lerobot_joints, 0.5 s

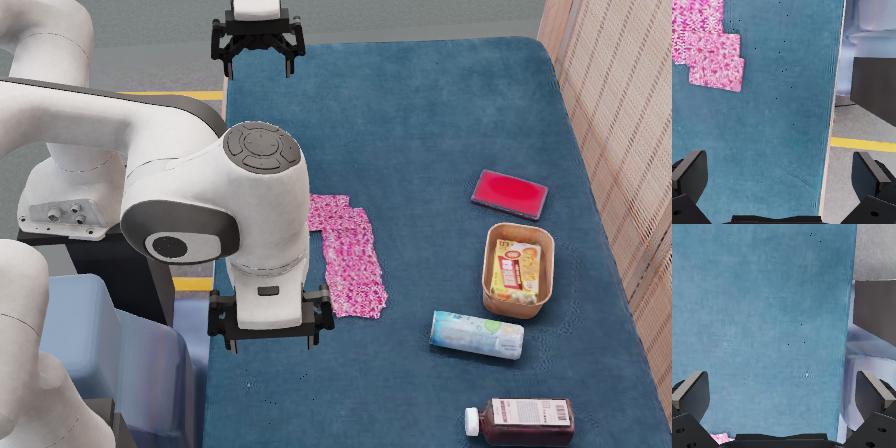R joints -1 -40 1 -154 -1 112 45, 325 -258 304, -3 -3 -100, -100 0 3, 85. L joints 0 -41 1 -155 -1 112 44, 319 248 304, -3 -3 -100, -100 -3 4, 85. Camera 363 -760 1142, 5 63 -77, 100 -8 0
{"right_j1.pos": -1.0, "right_j2.pos": -39.7, "right_j3.pos": 0.7, "right_j4.pos": -153.9, "right_j5.pos": -1.1, "right_j6.pos": 112.0, "right_j7.pos": 44.6, "right_grip.pos": 100, "left_j1.pos": -0.2, "left_j2.pos": -41.0, "left_j3.pos": 0.8, "left_j4.pos": -154.7, "left_j5.pos": -1.2, "left_j6.pos": 111.7, "left_j7.pos": 44.2, "left_grip.pos": 100}

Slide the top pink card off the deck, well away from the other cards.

{"right_j1.pos": -1.0, "right_j2.pos": -39.7, "right_j3.pos": 0.7, "right_j4.pos": -153.9, "right_j5.pos": -1.1, "right_j6.pos": 112.0, "right_j7.pos": 44.6, "right_grip.pos": 100, "left_j1.pos": -2.2, "left_j2.pos": -33.0, "left_j3.pos": 2.3, "left_j4.pos": -157.4, "left_j5.pos": -2.0, "left_j6.pos": 123.1, "left_j7.pos": 51.6, "left_grip.pos": 40}
